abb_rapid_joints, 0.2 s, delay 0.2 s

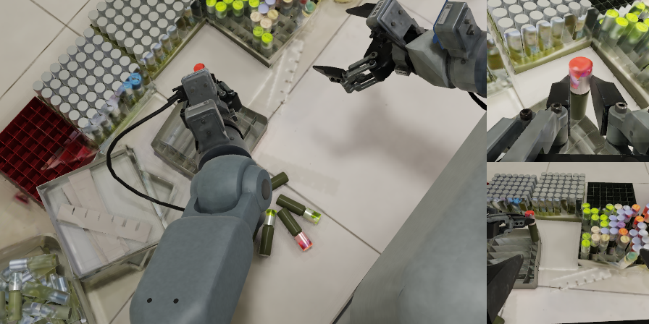R joints -115 72 28 122 12 -13 3, 293 -220 232, 80 10 -59, 14 -99 1, 101. L joints 33 -66 59 -79 -63 -3 -26, 442 -97 106, 63 -51 -59, -52 -83 17, 17. Camera 131 192 1108, 16 -21 -96, -79 -62 0
T_ROB_R: MoveAbsJ [-115.5,72.4,28.2,122.4,11.7,-12.9,3.1], vmax, fine, tool0;
T_ROB_R: g_MoveTo 101.4;
T_ROB_L: MoveAbsJ [32.6,-65.9,58.9,-78.8,-62.9,-3.2,-26.3], vmax, fine, tool0;
T_ROB_L: g_MoveTo 16.8;

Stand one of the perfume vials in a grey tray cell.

T_ROB_L: MoveAbsJ [32.9,-67.1,59.1,-76.2,-62.8,-3.9,-25.1], vmax, fine, tool0;
T_ROB_L: g_MoveTo 0.0;
